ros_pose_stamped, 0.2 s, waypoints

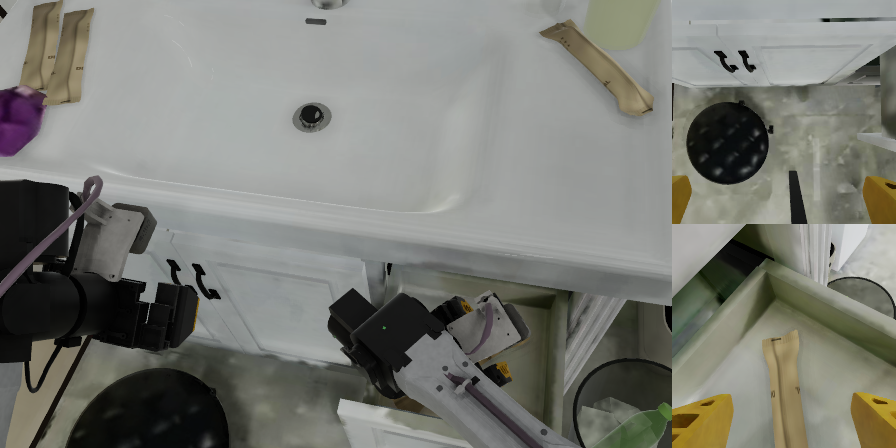R 366 -18 -173, 54 -52 -66, -77 -61 -15, 62. L 267 350 18, 46 -1 -89, -1 -100 0, 94. Camera 57 13 588, 50 22 -84, 23 -97 -12
right_pose: {position: {x: 0.3664, y: -0.0181, z: -0.1728}, orientation: {x: 0.806, y: -0.424, z: 0.397, w: 0.114}}
right_gripper: {position: 0.0618}
left_pose: {position: {x: 0.2673, y: 0.3503, z: 0.0179}, orientation: {x: 0.971, y: -0.006, z: 0.237, w: 0.003}}
left_gripper: {position: 0.0940}

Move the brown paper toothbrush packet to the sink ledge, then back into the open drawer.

right_pose: {position: {x: 0.3668, y: -0.0152, z: -0.1716}, orientation: {x: 0.803, y: -0.418, z: 0.409, w: 0.114}}
right_gripper: {position: 0.0615}
